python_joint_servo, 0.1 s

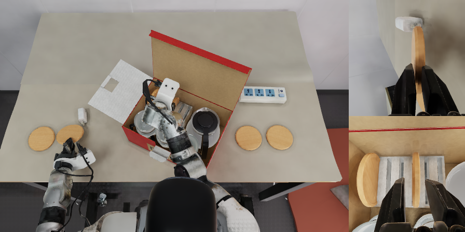R joints -84 27 -21 43 38 44 -82, 388 56 141, 62 -19 -76, -36 -93 -6, 21. L joints 28 64 14 -3 19 2 -3, 267 382 59, 89 21 -40, -39 -10 -92, 7. Camera -6 5 876, 43 4 -90, 6 -100 -1
right.servo_j([-1.467, 0.469, -0.368, 0.758, 0.661, 0.766, -1.434])
right.gripper.move(0.021)
left.servo_j([0.496, 1.114, 0.243, -0.044, 0.340, 0.033, -0.049])
left.gripper.move(0.007)

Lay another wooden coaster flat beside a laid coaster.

right.servo_j([-1.456, 0.470, -0.363, 0.752, 0.659, 0.767, -1.427])
right.gripper.move(0.020)
left.gripper.move(0.000)
